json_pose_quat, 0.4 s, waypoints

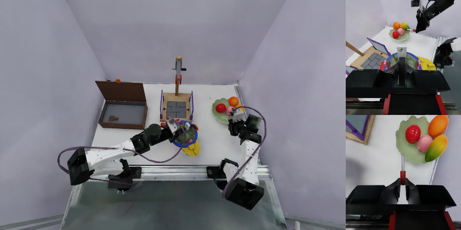R 242 -358 162, 72 9 -69, 25 -96 13, 16. L 189 -37 248, 46 -87 -17, -89 -46 -4, 18. Camera -132 25 973, 50 -2 -87, -1 -100 2
{"right": {"position": [0.242, -0.358, 0.162], "rotation": [0.010, 0.907, 0.142, 0.395], "gripper": 0.016}, "left": {"position": [0.189, -0.037, 0.248], "rotation": [0.323, 0.644, -0.409, 0.559], "gripper": 0.018}}

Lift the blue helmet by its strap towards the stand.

{"right": {"position": [0.212, -0.386, 0.107], "rotation": [-0.005, 0.933, 0.057, 0.356], "gripper": 0.000}, "left": {"position": [0.196, -0.053, 0.257], "rotation": [0.290, 0.657, -0.327, 0.614], "gripper": 0.000}}
